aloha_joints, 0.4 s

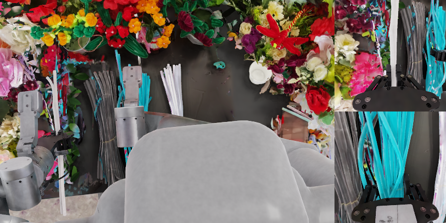R joints 21 -5 -75 -66 93 16 -74, 270 94 48, 21 -2 -98, -2 -100 1, 37. L joints 47 30 -5 -130 -48 49 18, 238 267 179, 48 -10 -87, 1 -99 12, 7. Camera 34 44 1329, 20 -2 -98, -10 -100 0
[0.825, 0.531, -0.090, -2.263, -0.840, 0.848, 0.322, 0.11, 0.373, -0.085, -1.304, -1.147, 1.629, 0.277, -1.289, 0.53]

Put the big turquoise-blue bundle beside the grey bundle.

[0.825, 0.531, -0.090, -2.263, -0.840, 0.848, 0.322, 0.00, 0.370, -0.056, -1.300, -1.206, 1.634, 0.277, -1.303, 0.80]
